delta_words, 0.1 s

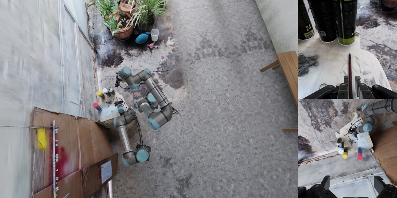R -320 1370 501, -46 89 4, -15 -3 -99, 87. L -471 2209 465, -30 79 54, 87 -1 49, 17. Camera 2235, 0 97 23, 100 0 0

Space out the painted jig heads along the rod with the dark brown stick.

L left 1 down 4 tipaway 0 open 1
